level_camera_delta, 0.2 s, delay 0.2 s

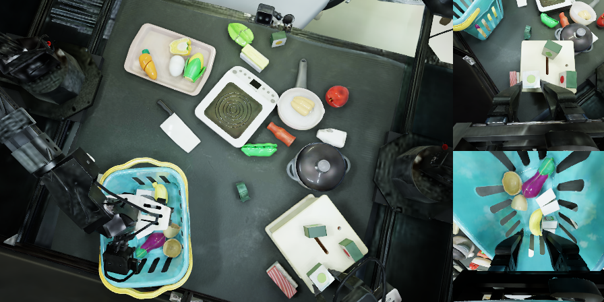R -172 672 -32, 13 99 -1, -98 13 17, 41. L 190 609 -176, -40 79 46, 77 2 64, 36. Camera 750, -1 99 14, 100 1 0

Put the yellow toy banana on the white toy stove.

R503532502500493500501 L501514505503500498488
